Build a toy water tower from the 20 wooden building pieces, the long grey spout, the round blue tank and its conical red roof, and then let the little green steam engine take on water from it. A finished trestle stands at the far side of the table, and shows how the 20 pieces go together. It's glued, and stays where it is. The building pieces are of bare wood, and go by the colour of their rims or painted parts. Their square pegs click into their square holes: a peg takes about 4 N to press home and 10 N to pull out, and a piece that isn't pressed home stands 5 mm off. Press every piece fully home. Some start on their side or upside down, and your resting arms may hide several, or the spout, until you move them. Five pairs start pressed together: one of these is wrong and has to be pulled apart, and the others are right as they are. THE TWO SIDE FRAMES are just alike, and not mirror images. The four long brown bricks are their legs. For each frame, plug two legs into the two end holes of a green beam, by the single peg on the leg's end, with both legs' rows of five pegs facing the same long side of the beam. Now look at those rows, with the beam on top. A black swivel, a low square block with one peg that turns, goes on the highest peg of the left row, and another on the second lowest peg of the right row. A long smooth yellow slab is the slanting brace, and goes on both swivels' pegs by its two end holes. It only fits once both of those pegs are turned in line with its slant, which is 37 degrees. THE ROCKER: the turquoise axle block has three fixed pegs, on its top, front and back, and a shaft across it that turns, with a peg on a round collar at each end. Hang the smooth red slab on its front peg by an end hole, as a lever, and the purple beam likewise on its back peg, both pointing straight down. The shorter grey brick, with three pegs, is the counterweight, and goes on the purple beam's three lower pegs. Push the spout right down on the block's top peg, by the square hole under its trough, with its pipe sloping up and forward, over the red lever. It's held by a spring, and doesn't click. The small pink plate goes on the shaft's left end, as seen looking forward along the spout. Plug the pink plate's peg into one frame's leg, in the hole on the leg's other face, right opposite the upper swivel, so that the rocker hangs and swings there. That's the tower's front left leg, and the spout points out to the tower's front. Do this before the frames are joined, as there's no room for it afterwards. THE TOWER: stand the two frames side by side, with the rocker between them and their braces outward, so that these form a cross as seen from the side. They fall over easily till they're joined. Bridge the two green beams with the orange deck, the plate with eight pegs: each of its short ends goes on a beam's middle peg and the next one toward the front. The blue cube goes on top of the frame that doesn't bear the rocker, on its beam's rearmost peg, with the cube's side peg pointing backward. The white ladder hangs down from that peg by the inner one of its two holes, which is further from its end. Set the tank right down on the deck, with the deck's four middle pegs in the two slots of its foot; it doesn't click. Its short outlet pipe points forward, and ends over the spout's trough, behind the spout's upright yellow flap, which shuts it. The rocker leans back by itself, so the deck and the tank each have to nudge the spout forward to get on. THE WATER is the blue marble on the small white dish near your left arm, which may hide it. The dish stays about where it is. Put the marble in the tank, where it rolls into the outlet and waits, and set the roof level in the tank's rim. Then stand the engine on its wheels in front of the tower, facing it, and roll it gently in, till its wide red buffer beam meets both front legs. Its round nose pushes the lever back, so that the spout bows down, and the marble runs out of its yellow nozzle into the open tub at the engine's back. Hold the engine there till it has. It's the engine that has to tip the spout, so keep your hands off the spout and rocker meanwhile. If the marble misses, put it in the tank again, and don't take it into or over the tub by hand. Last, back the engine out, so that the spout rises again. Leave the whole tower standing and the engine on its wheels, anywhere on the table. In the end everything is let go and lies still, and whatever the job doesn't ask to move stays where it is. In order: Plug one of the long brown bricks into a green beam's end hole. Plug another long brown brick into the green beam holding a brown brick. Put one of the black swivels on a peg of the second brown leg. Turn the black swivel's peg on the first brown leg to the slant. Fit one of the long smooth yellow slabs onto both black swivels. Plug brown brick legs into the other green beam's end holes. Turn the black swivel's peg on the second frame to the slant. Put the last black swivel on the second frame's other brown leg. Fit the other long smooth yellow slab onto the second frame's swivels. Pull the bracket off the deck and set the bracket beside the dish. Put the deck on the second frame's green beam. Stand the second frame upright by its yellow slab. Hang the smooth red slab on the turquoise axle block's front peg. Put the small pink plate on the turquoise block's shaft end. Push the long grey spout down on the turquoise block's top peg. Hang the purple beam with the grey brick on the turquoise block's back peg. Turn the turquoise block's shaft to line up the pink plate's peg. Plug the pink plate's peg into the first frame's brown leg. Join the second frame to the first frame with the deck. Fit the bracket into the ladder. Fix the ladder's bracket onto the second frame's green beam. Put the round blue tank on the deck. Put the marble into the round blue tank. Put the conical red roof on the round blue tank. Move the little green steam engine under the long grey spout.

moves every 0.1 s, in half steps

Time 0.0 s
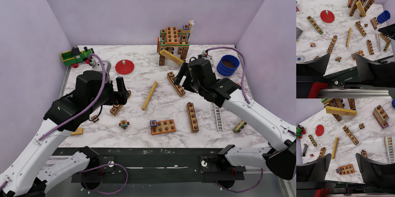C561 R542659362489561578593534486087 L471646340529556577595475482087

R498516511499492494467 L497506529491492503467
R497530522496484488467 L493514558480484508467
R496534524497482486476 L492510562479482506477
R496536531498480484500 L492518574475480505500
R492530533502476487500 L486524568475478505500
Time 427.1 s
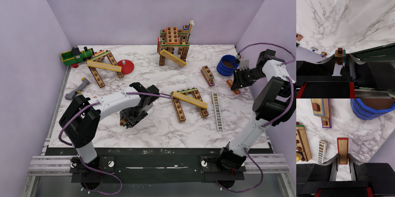C561 R620696378471590533592517535031 L475696324475597503568520429043

R427454469492508523490 L559490534532486473490
R420454461491508525490 L561484535533486472490
R418452457488510526490 L564480538535484468490
R427456461489508524490 L560482533530486472490
R425452457488510526490 L565476536533486469490
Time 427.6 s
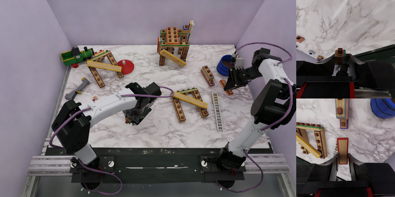C561 R608691373462588530591529531031 L481693327487598514575519436043

R420450454485510526490 L565474536534484467490
R429456455486508524490 L561476535530486469490
R424452452485508523490 L565468536532484466490
R422450448483510525490 L566464534532484463490
R432456450485508523490 L563468532528484468490
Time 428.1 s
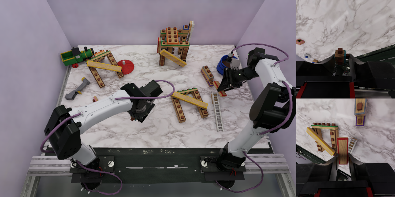C561 R595685368454585526588541524031 L488688330501596526581515444043

R427452447482508524490 L564462533529484464490
R427450444481510526490 L566460534528484461490
R434456447482508524490 L563464532526486464490
R431452442479508524490 L567460533528484461490
R429450441478510526490 L568460531528484458490
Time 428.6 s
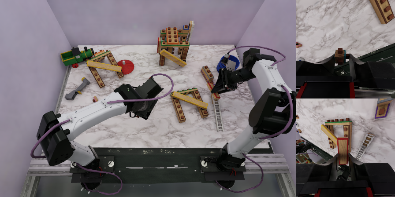C561 R584679361445581520584552517031 L495681332515591538587506450043

R436456445480508523490 L562466529524486463490
R429456441476510525490 L568462531526484457490
R426454441472510527490 L576456534527484453490
R422456441466512530490 L586462533528482447490
R419458444463512531490 L591464536530482441490
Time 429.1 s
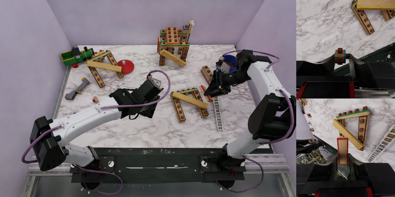C561 R570673353436576513577564504031 L503676334530582549590492457043

R423462449461512529490 L595474537528482437490
R426464453460512528490 L595478537527482434490
R428468460461512527490 L595472537527482431490
R432470465458512527490 L595462534528484430490
R434474468456512526490 L591450529528486425490
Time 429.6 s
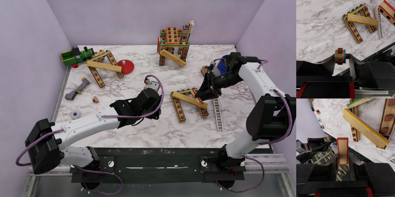C561 R557670347427568501567573487031 L512679335546568558588472462043

R437476472455512525490 L586440526528486422490
R438482473453510524490 L576434519526486421490
R440488475450510522490 L569426515524488420490
R442488476448510521490 L561418509524490420490
R443486477449510519490 L553412504523490419490
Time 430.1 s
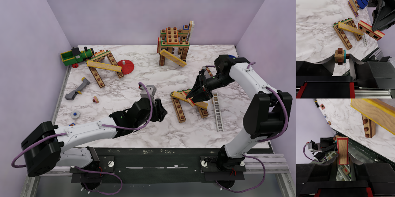C561 R546668343420560490559574467031 L519679335560546565578449464043

R445484478450510517490 L543406497521492418490
R447484479450510517490 L533402493520492420490
R448484480450508517490 L522398488518494418490
R450486481450508515490 L514394483517496417490
R452486482451508513490 L504392479515498419490
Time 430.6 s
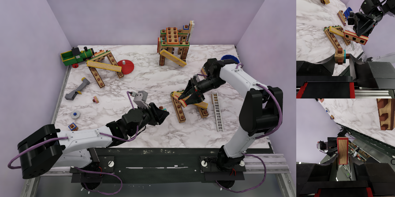C561 R537667339416550478554566448031 L520674331569522569560429463043

R456486483456508512490 L498394477515500423490
R463486487462506511490 L497396479515500431490
R469488489467506509490 L501404484514500440490
R474490492473504508490 L505414489512500450490
R478490490478504507490 L507424493510502456490
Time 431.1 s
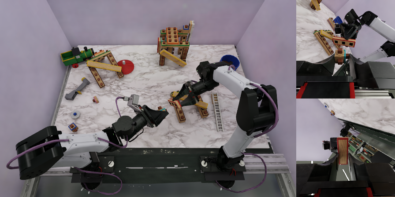C561 R530666337415544472551558437031 L519665328572501569540418459043

R479492491481504507490 L506436494508502462490
R481492489482504505490 L506448492506502466490
R481490489484504506490 L504456491505502467490
R484488492487504506490 L504458491505502470490
R489486495491502506490 L504462491505502474490
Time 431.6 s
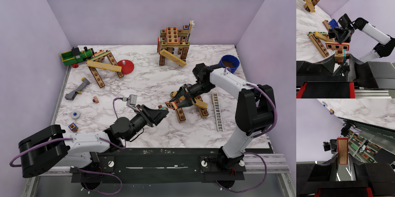C561 R527667335415542470550553432031 L520662328572493569532415458043

R495482497494502506490 L504462493506502477490
R498482499496502507490 L503464495506502480490
R498482499496502507490 L503468495505502482490
R498482499496502507490 L503472495504502483490
R499484497497502505490 L502474494503502485490
